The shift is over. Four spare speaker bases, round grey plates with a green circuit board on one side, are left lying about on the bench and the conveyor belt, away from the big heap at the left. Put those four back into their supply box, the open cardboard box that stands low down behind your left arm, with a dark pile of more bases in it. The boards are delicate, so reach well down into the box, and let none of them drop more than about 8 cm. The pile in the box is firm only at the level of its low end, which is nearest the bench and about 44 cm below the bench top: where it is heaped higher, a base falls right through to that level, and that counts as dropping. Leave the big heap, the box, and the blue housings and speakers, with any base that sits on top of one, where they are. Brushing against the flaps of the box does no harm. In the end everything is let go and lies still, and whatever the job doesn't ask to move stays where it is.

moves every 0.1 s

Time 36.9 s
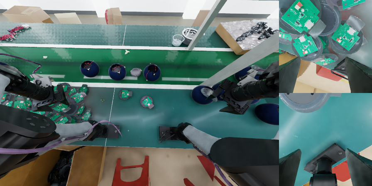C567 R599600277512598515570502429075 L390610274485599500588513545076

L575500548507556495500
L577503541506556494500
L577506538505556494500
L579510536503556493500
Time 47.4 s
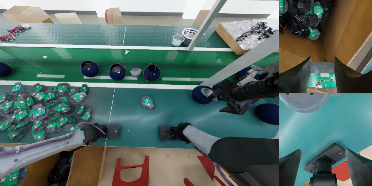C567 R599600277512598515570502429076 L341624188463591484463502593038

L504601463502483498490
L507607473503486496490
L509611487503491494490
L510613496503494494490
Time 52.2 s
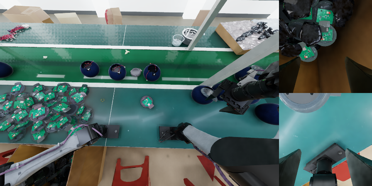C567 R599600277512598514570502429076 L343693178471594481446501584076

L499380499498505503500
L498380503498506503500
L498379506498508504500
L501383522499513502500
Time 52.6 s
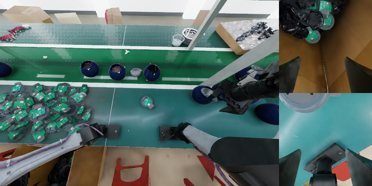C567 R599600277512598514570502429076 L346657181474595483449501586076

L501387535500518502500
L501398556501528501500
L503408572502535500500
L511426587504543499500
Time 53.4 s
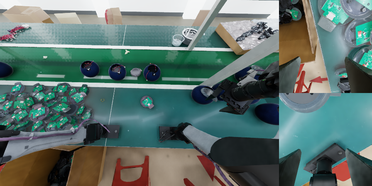C567 R599600277512598514570502429076 L359614232486599510524494597076

L536482606507560503500
L544488603507561504500
L550492600508562504500
L563494593509563504500
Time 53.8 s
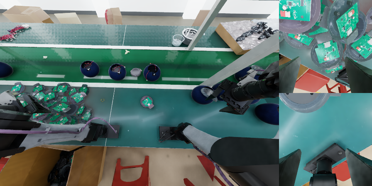C567 R599600277512598514570502429076 L370611262495598520572490568076

L572495586510564504500
L583495572511565503500
L588495562512565503500
L593495546512565501500
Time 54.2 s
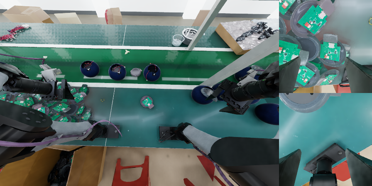C567 R599600277512598514570502429076 L395610288509596526599489505076

L596496535512565500500
L596498521512565498500
L595499512513565497500
L594502506512565495500
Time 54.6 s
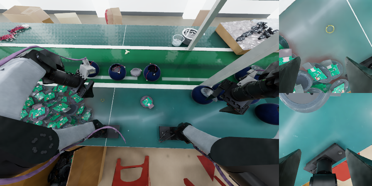C567 R599600277512598514570502429076 L429610298529594519573491432076

L593504505511565494500
L598510505509565493500
L602514505507564492500
L607519502504560492500
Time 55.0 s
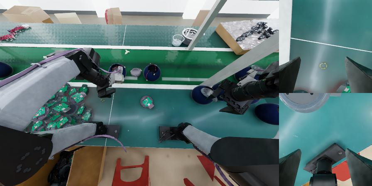C567 R599600277512598514570502429076 L456612300540592502518495402076

L608520500502555492500
L608515492503550492500
L607513483502547491500
L594511471501541492500
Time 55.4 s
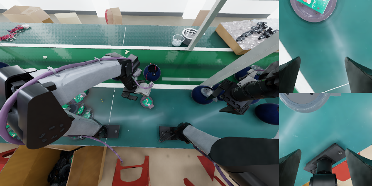C567 R599600277512598514570502429076 L495622297536590475454494411076

L584509467500537492500
L566506466500529493500
L556504469499525493500
L540501475499518494500
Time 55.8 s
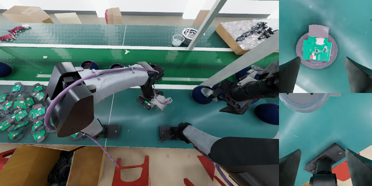C567 R599600277512598514570502429076 L516626287528589465429495430076

L530499481499513494500
L517497488499508494500
L511496493499505495500
L508496496499504495500
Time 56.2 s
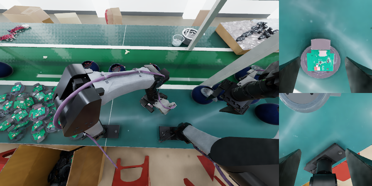C567 R599600277512598514570502429076 L520626284527589463424495435076

L508496496499504495500
L508497496499503495500
L508497496499503495500
L507497496499503496500
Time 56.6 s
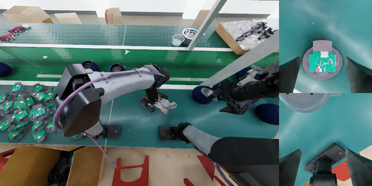C567 R599600277512598514570502429076 L521626284528588463424497435076

L504497496499502498500
L503498498
hold
hold
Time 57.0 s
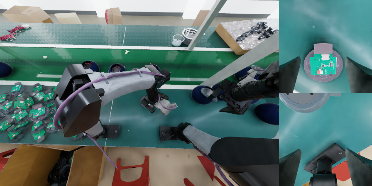C567 R599600277512598514570502429076 L522626283529587461422498437076

hold
L502508498
L504517495
L502524494
L494529491497499504500
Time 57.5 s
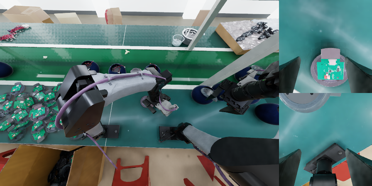C567 R599600277512598514570502429076 L526627284532587463421503439076

L490529492496498505500
L491526494497498504500
L491523494497498504500
L490522494497498504500
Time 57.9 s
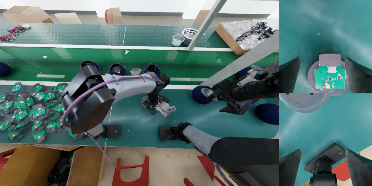C567 R599600277512598514570502429076 L526634283532587463421503439076

L490518494497498504493
L491513494497498504493
L491509495497498504500
L492508495497498504500
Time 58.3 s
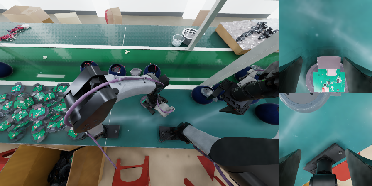C567 R599600277512598514570502429076 L526636283531587462421502439070

L492508495497498504500
L492508495498498504500
L492507496498498503494
L494505497498498502494
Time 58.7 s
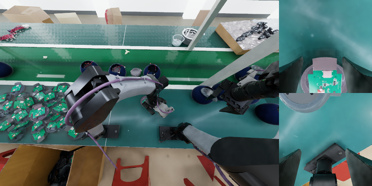C567 R599600277512598514570502429076 L524638282530587461421499438067

L497503499499499501488
L499501500500499501491
L500501501500499500486
L500501501500499500491
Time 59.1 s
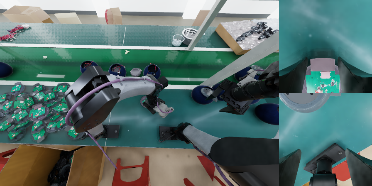C567 R599600277512598514570502429076 L524638282529587461422498437049

L500501501500500500488
L500500501500500500492
L500500501501500500460
L500499501501500500461
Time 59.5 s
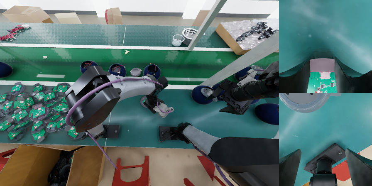C567 R599600277512598514570502429076 L523639282529587461422498437038

L500499501501500500463
L500498501501500500463
L500489501501500500463
L500479501
L502464502
L506451505503500497490
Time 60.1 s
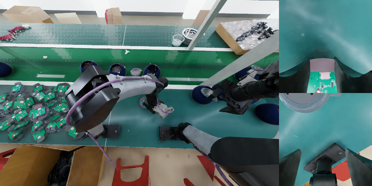C567 R599600277512598514570502429076 L521637280525587458423492437038

L511449508505500494490
L511455508505500493490
L507470506504500495490
L505480505503500496490
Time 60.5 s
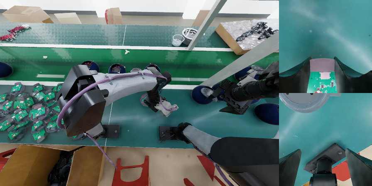C567 R599600277512598514570502429076 L523627281527587459422495437038

L505483504503500496490
L505483504503500496490
L505483504503500496490
L505483504503500496490
L505485504503500497490
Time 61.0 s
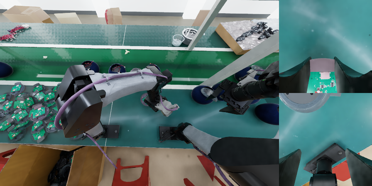C567 R599600277512598514570502429076 L523624282529587460422497437038

L503491502
L501497501
hold
hold
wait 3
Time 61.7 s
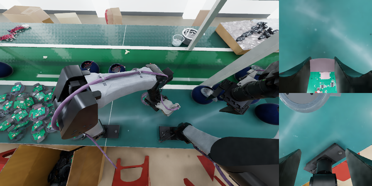C567 R599600277512598514570502429076 L524623282530587462423499437038

L492497506500497500490
L484494512500493500490
L467487521500485501490
L450483529500478502490
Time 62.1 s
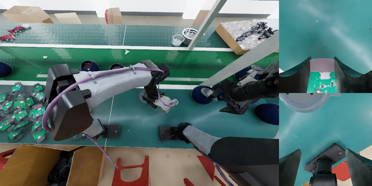C567 R599600277512598514570502429076 L519619287534587465429500430038

L429479531499469504490
L417477532499463505490
L408477529498457506490
L404479527497453506490
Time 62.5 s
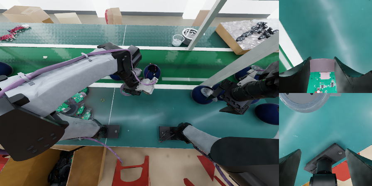C567 R599600277512598514570502429076 L491608299543589483464499407038

L402486522495448506490
L401492520494445506490
L402500514492444506490
L403505510491443505490
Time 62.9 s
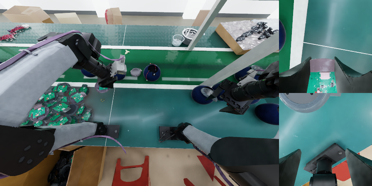C567 R599600277512598514570502429076 L458602307541591508526497403038

L403509502490442504490
L403511496490442503490
L404512484489442502490
L404512477490442501490
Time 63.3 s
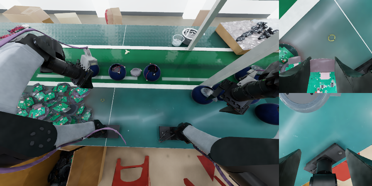C567 R599600277512598514570502429076 L429602306530593522575492434038

L406513466491441500490
L409511457492441499490
L417511443492441498490
L422511435492441498490
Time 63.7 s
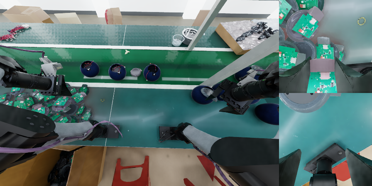C567 R599600277512598514570502429076 L396604289509595530599489504038

L433511423492441497490
L440511416493441496490
L453512407494441496490
L461513404494442496490
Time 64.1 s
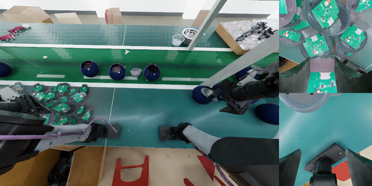C567 R599600277512598514570502429076 L378606260492597525575489565038

L472516400495442496490
L477519399495443497490
L483525397495444499490
L487530397495445501490
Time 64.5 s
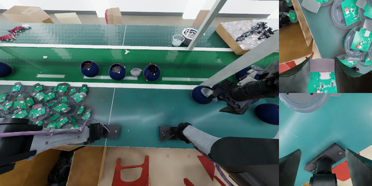C567 R599600277512598514570502429076 L369610227478597511521494597038

L492537399495447502490
L496543401496449502490
L504555407497453502490
L510565412497456502490
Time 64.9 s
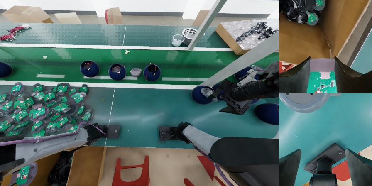C567 R599600277512598514570502429076 L363620193465593489468500595038

L517582427499463500490
L521596441501468499490
L522610463503477496490
L521617478504483495490
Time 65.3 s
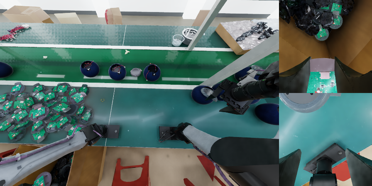C567 R599600277512598514570502429076 L362647171464590474441500580038

L519620494504489494490
L518621502505493494490
L518620506505494493490
L517619505504495494490
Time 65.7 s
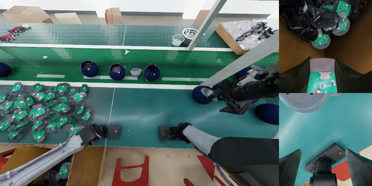C567 R599600277512598514570502429076 L363684170467591474436499577038

L512613500502495496490
L509609497501496497490
L510599498501496497490
L511591500500496497490
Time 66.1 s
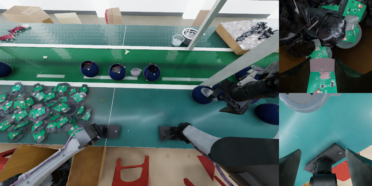C567 R599600277512598514570502429076 L362718169468591474434498575038

L512575501500496497490
L512563501500497497490
L512547501500497497490
L514537503500498497490
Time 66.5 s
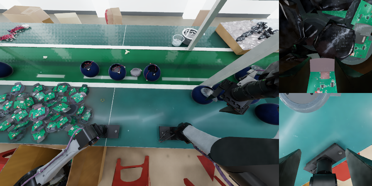C567 R599600277512598514570502429076 L361734167468591473433498574038

L516527506501498496490
L518521508501498496490
L519517508501498496490
L519516508501498496490
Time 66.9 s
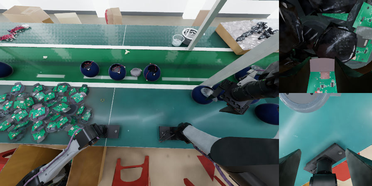C567 R599600277512598514570502429076 L360736167468591472433499574038

L519516509502498496490
L519517509502498496490
L517515508501498497490
L512509504
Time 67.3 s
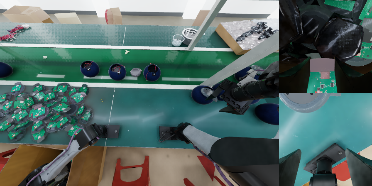C567 R599600277512598514570502429076 L364740169471592473432500573038

L505503500
hold
hold
hold
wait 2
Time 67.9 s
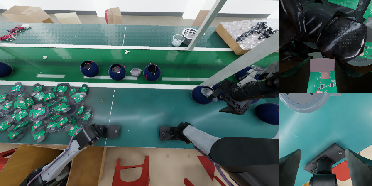C567 R599600277512598514570502429076 L365740169471592473431500573038

hold
hold
hold
L499499500500500500539
L499498500500500500539
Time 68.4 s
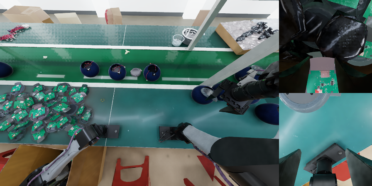C567 R599600277512598514570502429076 L365741169471592473431500573042

L500489500500501500533
L500479500
L497455498
L487430488497501503500
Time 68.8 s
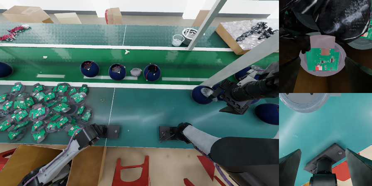C567 R599600277512598514570502429076 L372740176476594477431500573076

L480402481495501505500
L479388480494502506500
L485380486495502505500
L492380493497502504500
